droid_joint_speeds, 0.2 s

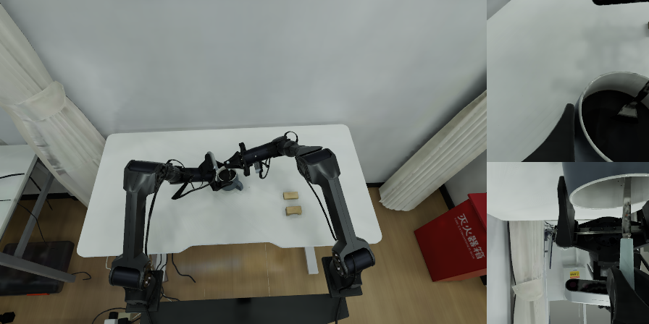R joints 16 148 -97 83 67 48, 411 35 160, -9 92 -37, -100 -8 3, 11. L joints -10 143 -73 77 -52 -26, 414 47 80, 23 -84 -49, -96 -27 2, 84. Camera -144 -4 1079, 52 -2 -85, -6 -100 -1

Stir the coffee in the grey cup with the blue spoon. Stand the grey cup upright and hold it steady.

[0.04, 0.07, -0.06, 0.01, -0.01, -0.06, 1.00, 0.03, -0.02, 0.03, -0.02, 0.00, -0.01, 0.30]
